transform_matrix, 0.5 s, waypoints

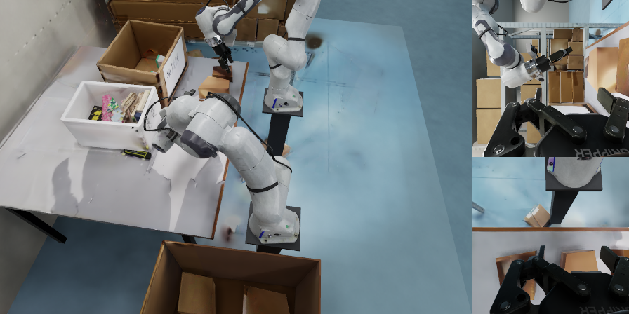R 280 -445 172, -44 5 -90, 2 100 4, 88. L 407 -125 235, -26 -97 0, 0 -1 -100, 88. Camera 59 884 1256, 8 -55 -83, -99 -14 0
right matrix: -0.900 0.021 -0.436 0.280 0.001 0.999 0.045 -0.445 0.436 0.040 -0.899 0.172; gripper: 0.088
left matrix: -0.966 0.003 -0.259 0.407 0.259 -0.005 -0.966 -0.125 -0.004 -1.000 0.005 0.235; gripper: 0.088

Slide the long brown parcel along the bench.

right matrix: -0.908 0.017 -0.419 0.282 0.015 1.000 0.009 -0.451 0.419 0.002 -0.908 0.176
left matrix: -0.965 0.003 -0.260 0.407 0.260 -0.007 -0.965 -0.125 -0.004 -1.000 0.006 0.235
